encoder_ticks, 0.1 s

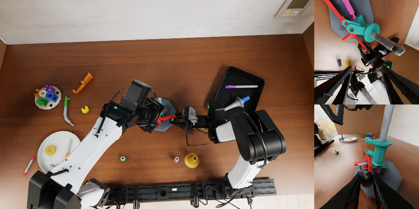R joints 8 111 26 49 -67 -34, 284 -49 71, 18 96 -21, 98 -18 1, 26. L joints -31 83 65 -41 23 -87, 267 6 180, 17 -58 -80, 70 -49 51, 64. Camera 30 31 903, 37 -2 -93, -5 -100 0
2139,3306,2345,2606,1283,1662,26,1695,2996,2783,1579,2310,1058,64

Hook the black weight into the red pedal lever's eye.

2135,3316,2353,2602,1280,1655,0,1695,2996,2783,1579,2310,1058,64
